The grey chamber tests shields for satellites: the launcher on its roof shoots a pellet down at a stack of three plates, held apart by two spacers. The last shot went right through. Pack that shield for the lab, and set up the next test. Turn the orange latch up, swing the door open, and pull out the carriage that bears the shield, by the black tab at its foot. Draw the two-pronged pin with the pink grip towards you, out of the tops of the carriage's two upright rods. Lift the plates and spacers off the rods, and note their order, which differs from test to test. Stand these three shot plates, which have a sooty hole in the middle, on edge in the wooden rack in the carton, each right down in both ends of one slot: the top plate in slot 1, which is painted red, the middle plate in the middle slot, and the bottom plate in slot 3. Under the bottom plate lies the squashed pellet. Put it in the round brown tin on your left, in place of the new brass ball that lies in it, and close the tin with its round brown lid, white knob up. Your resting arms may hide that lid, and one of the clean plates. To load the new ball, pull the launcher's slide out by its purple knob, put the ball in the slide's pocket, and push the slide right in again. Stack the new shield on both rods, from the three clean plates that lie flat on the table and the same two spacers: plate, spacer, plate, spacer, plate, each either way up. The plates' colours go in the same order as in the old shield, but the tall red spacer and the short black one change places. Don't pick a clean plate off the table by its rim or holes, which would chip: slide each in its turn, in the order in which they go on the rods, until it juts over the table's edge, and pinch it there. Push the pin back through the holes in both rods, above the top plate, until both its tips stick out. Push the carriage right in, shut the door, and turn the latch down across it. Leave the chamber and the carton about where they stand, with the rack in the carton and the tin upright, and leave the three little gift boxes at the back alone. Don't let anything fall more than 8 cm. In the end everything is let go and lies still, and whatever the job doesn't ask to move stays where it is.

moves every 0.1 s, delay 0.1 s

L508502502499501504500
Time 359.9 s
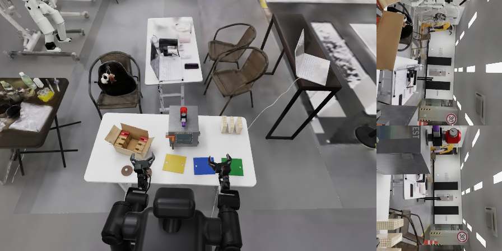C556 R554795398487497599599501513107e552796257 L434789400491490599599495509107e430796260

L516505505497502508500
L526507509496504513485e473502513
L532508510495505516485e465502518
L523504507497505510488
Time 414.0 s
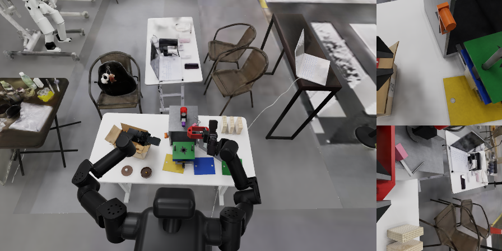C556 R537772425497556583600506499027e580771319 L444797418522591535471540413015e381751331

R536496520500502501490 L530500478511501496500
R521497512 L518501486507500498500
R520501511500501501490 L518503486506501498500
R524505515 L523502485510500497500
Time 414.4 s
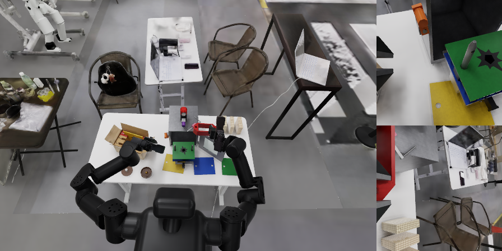C556 R547771430497556583600508499027e585767320 L453797412526585547474553419015e380754326

R534505519500502501490 L529505478511501497500
R520502511 L519505485506501498500
R518507509 L520505486505501498500
R522513513 L524503486510500497500
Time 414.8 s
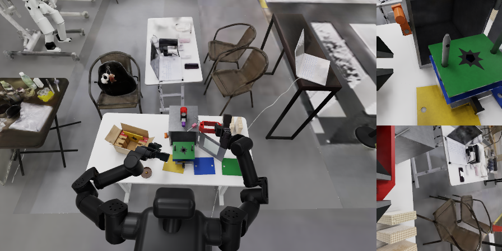C556 R557773436497556583600509498027e588765319 L461797406528577558476564427015e380758323

R531517515499502500490 L532507478510501496500
R527520513 L530508478510501496500
R525523511 L530508480510501496500
R524526510 L529509480509501497500
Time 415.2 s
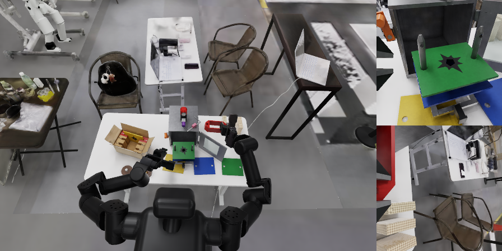C556 R568781441497556583599510497027e590763319 L471798400532564570480577439015e383765321

R515517505 L518507486505501498500
R513519503499501499490 L518507488505501498505e510516493
R515525506 L521504489509500497505
R520533505499500498490 L527511483509501497500
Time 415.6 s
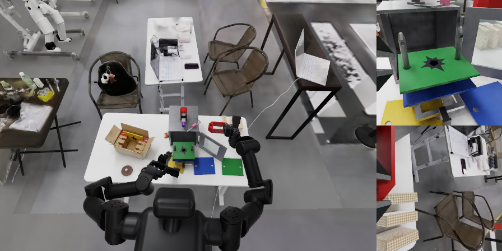C556 R574789444498556583600509497027e591763318 L479800395534554577483584449018e387771319

R512521502 L516508489505501498500
R511521502e496507498 L517509490504501498500
R512527504501501499490e494509498 L521506492509500497500
R514536503 L526511487509500497500
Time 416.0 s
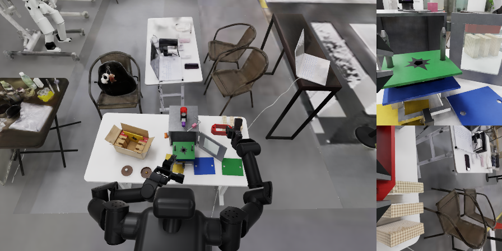C556 R581798446499556583600507497027e590764317 L487802391537543582486590459019e393777317

R507523501 L515509492504500499500
R507522501499500499490 L515509494504501499500
R509527504501500498490 L519507496509500497500
R511536502 L524511492509501497500
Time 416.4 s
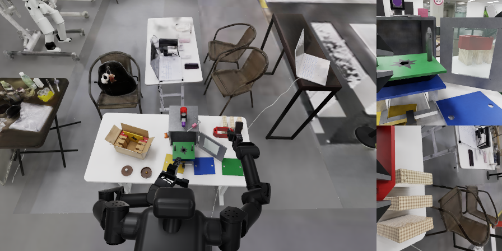C556 R585809447501556583600505496027e588766317 L494804388538533587490594469019e399783314

R505523500 L514509494504501499500
R503524500499502498490 L513508497505500499500
R503526502501502497490 L517506499509500497500
R501530500 L519510497507500498500
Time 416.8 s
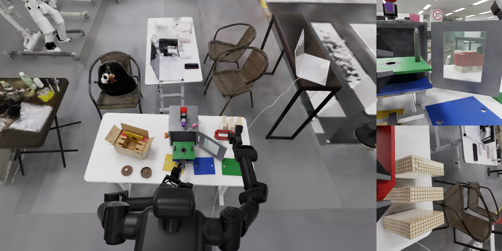C556 R588819448504555583600502494027e585768319 L500807387539522589493598479019e405787311

R502520499 L511508498504500499500
R501515500499501499490 L511505500505500498500
R500512502 L513506502506500498500
R498512501 L513507502506500498500
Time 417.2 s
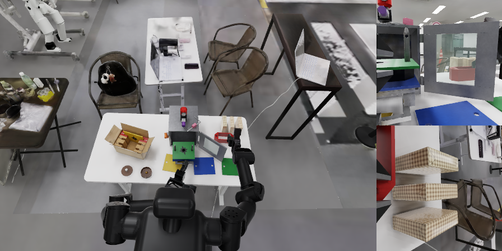C556 R589828447506556583600500493027e581769320 L505810386540513591496599488019e410791309

R499509501 L509505502505500499500
R499508500 L507505502503500499500
R499506501 L507503503504500498500
R499506501 L507502503504500499500
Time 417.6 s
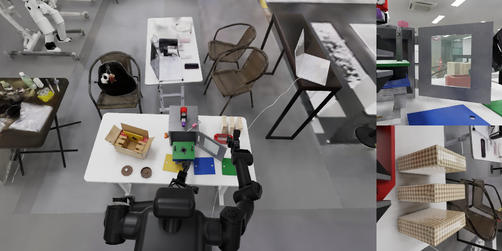C556 R589832447506556583600500493027e579770322 L509812387540506591498600495019e414792308

R499503501 L505502502
R499501501501500500519 L505501503502500499500
R499500501501500500519 L506501504504500498500
R498500500500500500516 L504501502
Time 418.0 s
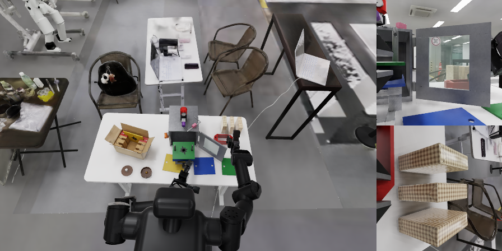C556 R589833448506555583600500493034e578770322 L511812388540501592499600499019e417793307

R499501499500500500505
R499502499
R500502499
R500501499
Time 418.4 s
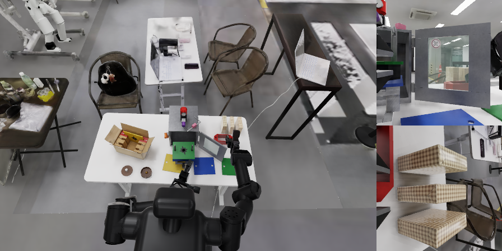C556 R589833448506555583600500493044e578770322 L512813388540500592500600500019e418794307

hold
hold
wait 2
R500491493 L502500506500498500500
R500482486 L503500512500495500500
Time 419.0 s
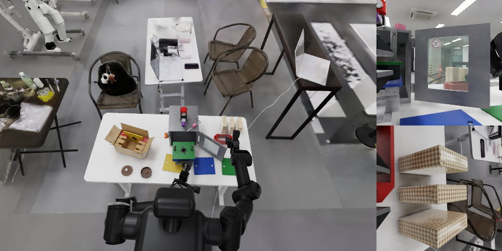C556 R588833447506555583600500493044e579770321 L512813389539500592500600500019e419794307

R501479484 L503499515500494500500
R499480484 L503499516500494500500
R499488490 L503500516500494500500
R500496497 L503499515500495500500
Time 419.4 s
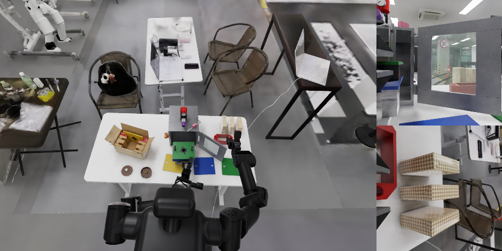C556 R588825441506555583600500492044e586772313 L513813394532500595500600500019e426794308

L501499509500497500481
L499499504500499500481
L499500501500500500490
hold
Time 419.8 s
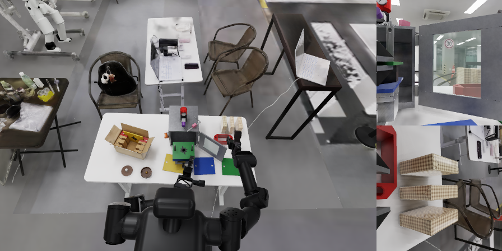C556 R588824441506555583600500493044e587772312 L514813397529500596500600500005e430794309

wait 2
L499489501
L500478500
L500469501
L500469501
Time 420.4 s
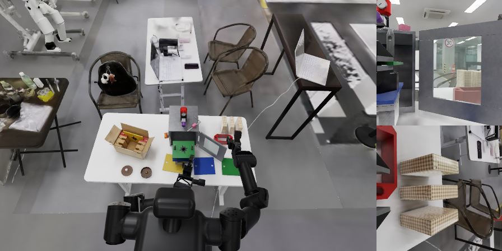C556 R588825441506555583600500493044e587772312 L514807397529501596500600499005e429794311

L500481500
L500483500
L500483500
L500480501
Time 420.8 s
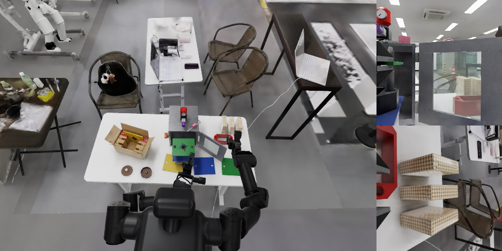C556 R588825441506555583600500493044e587772312 L514800397529501596500600499005e427792314

L500488500
L500490500
L500490500
L500490500
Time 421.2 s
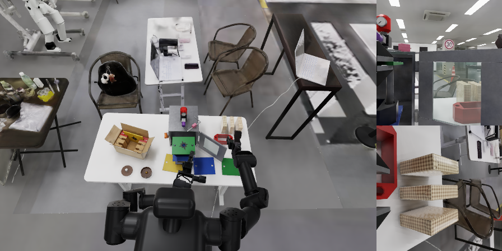C556 R588825441506555583600500493044e587772312 L514795397529500596500600500005e427791316

L500491499
L500492499
L500491500e501501497
L500493500e501502496
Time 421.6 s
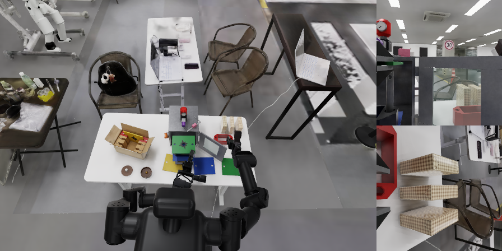C556 R588825441506555583600500493044e587772312 L514791397529500596500600500005e427790318

L499498500
hold
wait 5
R498489497499499501500 L493491499497501501496
R496478494 L485482499494501502496
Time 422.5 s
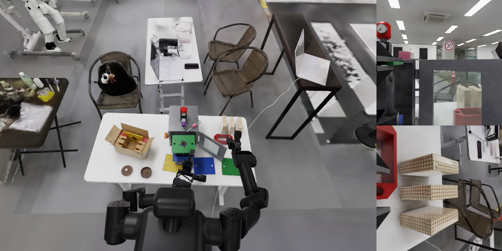C556 R588824441505556583600501493044e588771312 L514790397529501596500600499005e425790318

R495461493500498501500 L472471501491501503496
R490455489499497502500 L466467502488503503496
R486449489499497501500 L459463506488503503496e456478512
R482450487 L455465508487502503496e456476506
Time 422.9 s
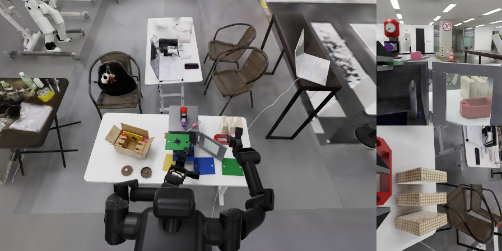C556 R584809437502558581600503496044e593768309 L502781397532520593494598481005e413783325

R481458488501498500500 L457472510488501501496
R482467488 L464477510490501501496
R482473487500498500500 L466480509491501502496
R489483493 L479486506496501501496
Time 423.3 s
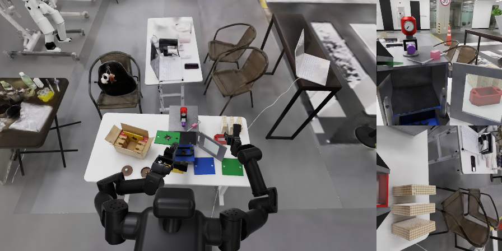C556 R576794431499559581600504498044e596766308 L487772400533538586489592463005e398773327

R489485492e496506499 L478487507495500501496
R481482485e494508499 L472491508489501501496
R474479484 L465483512491500501496
R475482483 L465486511490500502496
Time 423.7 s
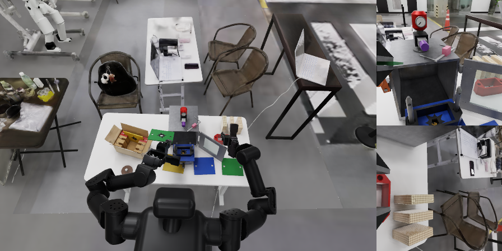C556 R569787427499559581600503499044e595768307 L477768403534550580487586451005e390766327

R474485481 L466490511489501502496
R474488481501499500500 L466490512490500501496
R473492481 L466493512490500501496
R471496479 L467496511489501501496
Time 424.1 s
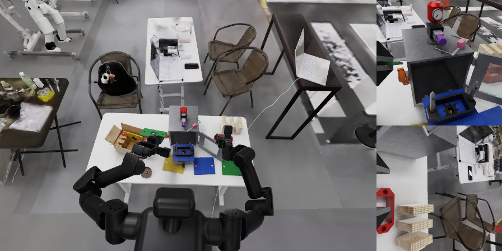C556 R558781420499558582600503499044e592771307 L465766407535564569483576438005e381758325

R472498480500499500500 L468497511490500502496
R472503481501499499505 L469499511490500502496
R470507480501499499505 L470503510488500501496
R471509481 L471503510489500501496
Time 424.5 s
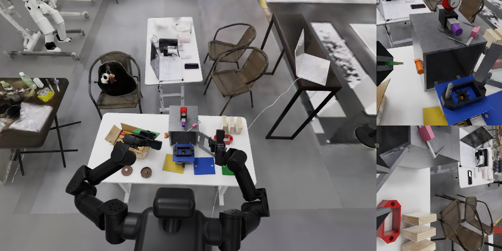C556 R547780412499557582600502500047e588776305 L453767410534576556479564426005e377753324

R473511483 L472505510489501501496
R472515484501499500500 L471508511488501502496
R473516485 L473507510490500501496
R473518486 L475509510489500501496
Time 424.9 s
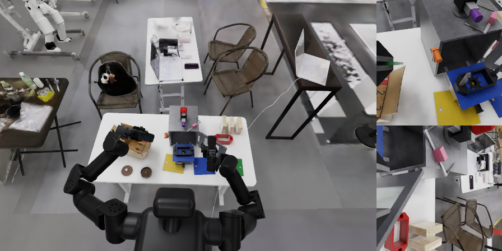C556 R536785406499556583600501500048e583781302 L442770414533585541476550417005e377749326

R473520488 L474513510487501501496
R475519489 L477511510489501501496
R476521492501499500500e484513490 L477513511488501501496
R476523495e483512490 L477516511486501501496
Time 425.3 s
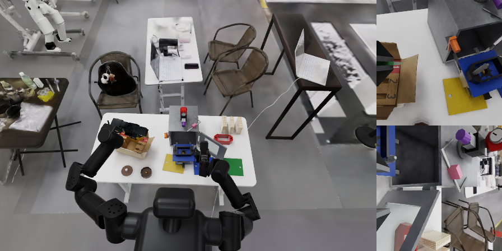C556 R526792402499556583600500501048e578785299 L432775418531592525473534410005e379748329

R478522494 L480514510489500500496
R484517498 L485512509491501500496
R488514500 L487512507491501501496
R490512500 L490511506492500500496
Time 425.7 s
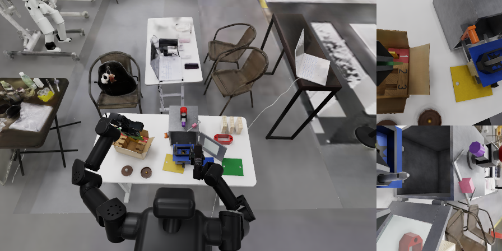C556 R518800402499555584600500501048e573789297 L425781421530595509470519406005e384746336

R492510500 L492509505494500500496e507488511
R494508501 L493507504495501500496e505486509
R495507501 L492505503496501501496
R496506502 L495505502496500501496
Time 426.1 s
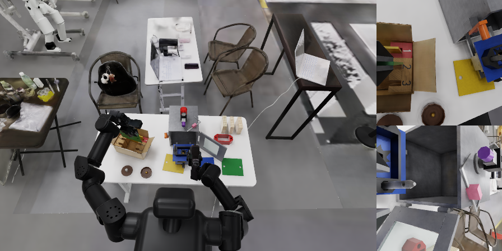C556 R515803402498555583600501502048e571789297 L422785423530595501469511406005e388743340

R496505502501501500500 L497505502496500500496
R496505502 L496505502497500500496
R495506502 L496505502497500500496
R497504501 L498503501e503490505
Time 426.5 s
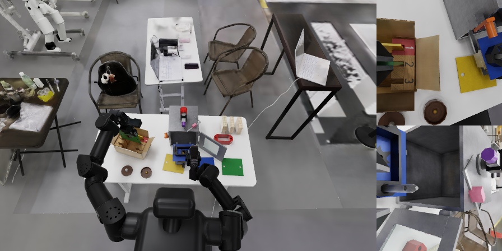C556 R514806403499555584600500501048e570790297 L420788424529596496468506405005e391742342

Le500490503
L496499500
L498499500
L498499501
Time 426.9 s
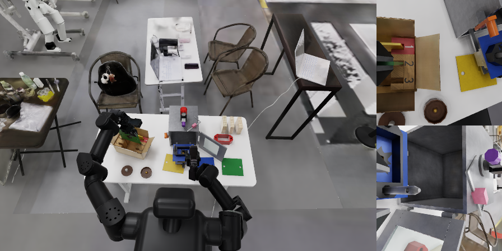C556 R513807403499555584600500501048e569790297 L420788424529596495468505405005e392740343

L498499501
hold
hold
hold
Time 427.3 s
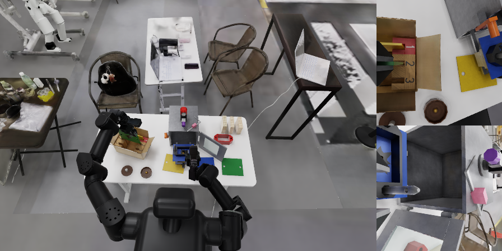C556 R513806403499555584600500501048e569790297 L420788424529596495468505405005e392740343

L500505500
L500510501
L500515500
L500517500
L500521499
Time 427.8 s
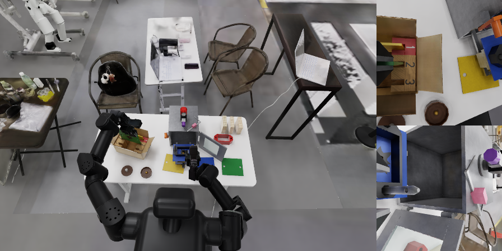C556 R513806403499555584600500501048e569790297 L420792425529595495468505405005e392741344

L500525499
L501528500e506503503
L501526500e507502504
L500515500
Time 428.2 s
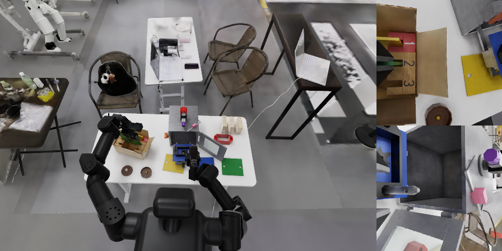C556 R513806403499555584600500501048e569790297 L420802425530595495469505405005e394743344

L501512500
L501514500
L501515499
L501512499
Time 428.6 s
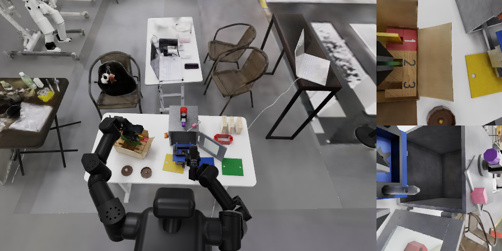C556 R513806403499555584600500501048e569790297 L420807425529596495468505405005e396744345

L501508500
L501509500
L501510499
L501511499
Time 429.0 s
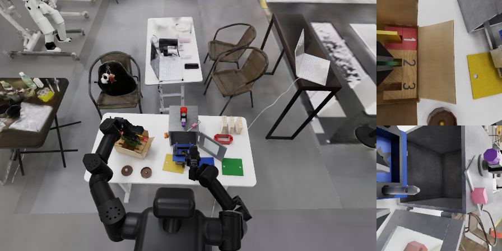C556 R513806403499555584600500501048e569790297 L420809425529595495469505405005e397745345

L501511499
L501508499
L501505499
L501504498
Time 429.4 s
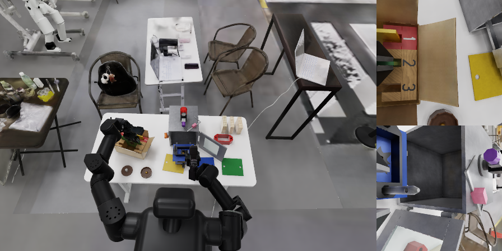C556 R513806403499555584600500501048e569790297 L420812425529595495469505405005e398745346

L500504498
L500503499
L500503499
L500503499
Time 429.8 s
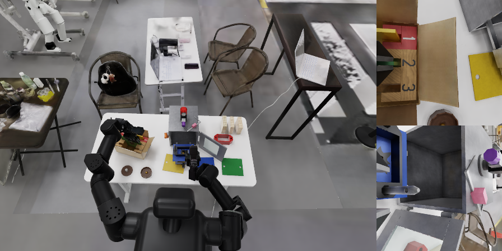C556 R513806403499555584600500501048e569790297 L420812425529595495468505405005e398746346

L500502499
L500502499
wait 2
R500506507
R500512513
R500515515 L500500499499500500514
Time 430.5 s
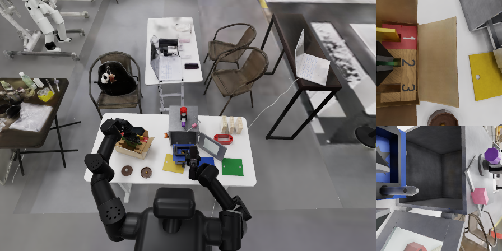C556 R513808405499554584600501501048e569790298 L420812425529595495468505405005e399746346

R500515515 L500500499499500500511
R500515515 L500500500500500500508
R500514515 L500497502
R500508508500500500460 L500497502
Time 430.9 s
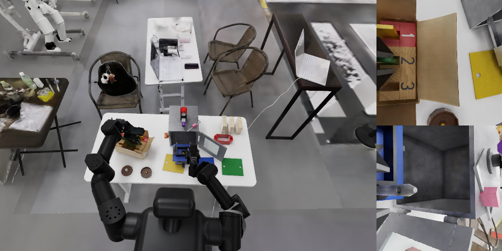C556 R513814411499554584600501501048e567789301 L420813424529596494468504405015e399746346

R500503502500500500460 L499497502
R500501500500500500463 L499498501
R501501500500500500474
R501501500499500500474
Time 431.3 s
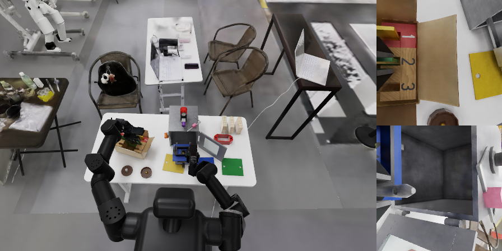C556 R513815413499554584600501501027e567789302 L420813425529596495468504405015e399746346

R501501500499500499474
R501491500 L497489501
R500481500 L494479501
R500473502 L493474503
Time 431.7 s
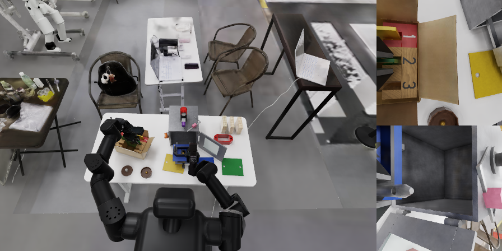C556 R513814412499556583600500501027e567789302 L419810425529596494468504405015e398745346

R500471502 L493475502
R500471502 L496485501
R500471502e503493511 L499495501
R500471502e504493512
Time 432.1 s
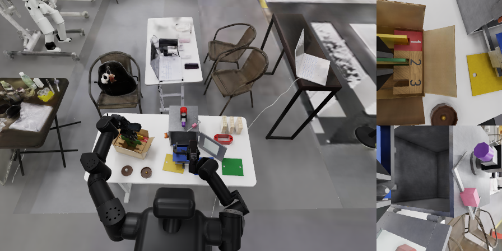C556 R513804412499556583600500501027e567788305 L417802426529596495468505405015e396742345

R500471502
R500481502
R500483502
R500483501
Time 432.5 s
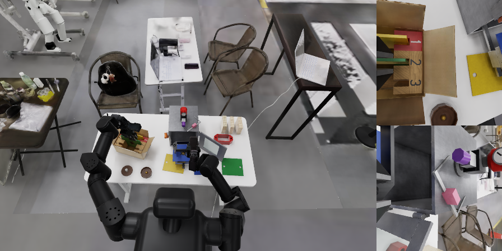C556 R513795412499555583600500501027e567786309 L417802426529596495468505405015e396742345

R499481502
R500487501e505495506 Le500494501
R500490501e506494506 Le499494501
R501490501 L496500500
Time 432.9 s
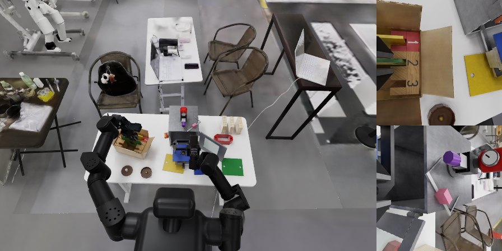C556 R513790412499555583600500501027e567784311 L418803425530595495468504405015e396741345

R499489501
R500490501
R500489501
R500489501
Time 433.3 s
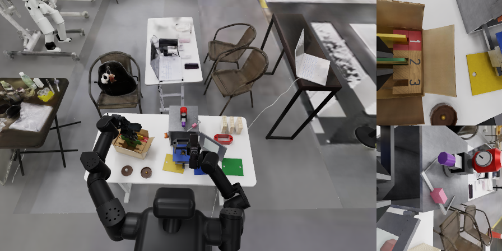C556 R513787412499555583600500501027e567783313 L417803425529596494468504405015e396741345

R499492501
R499495501
R500497500e504497501
R500497500e505497501
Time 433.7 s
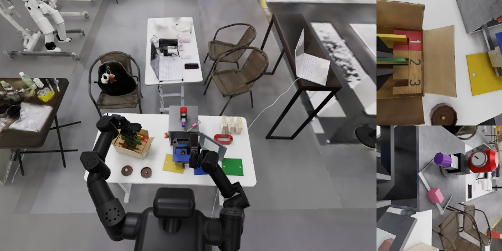C556 R513786413499555583600500501027e567783314 L417803425529596495468504405015e395741345

R500498500
R499498500
hold
hold
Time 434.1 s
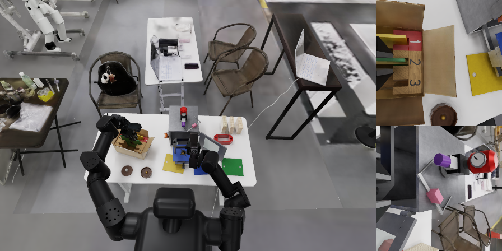C556 R513785413499555583600500501027e568782314 L417803425529596495468504405015e395741345

hold
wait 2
R510495504500501501490 L509497493504500499500
R520490508 L519494487508499498500
R529486513501502501490 L526493480510500498500
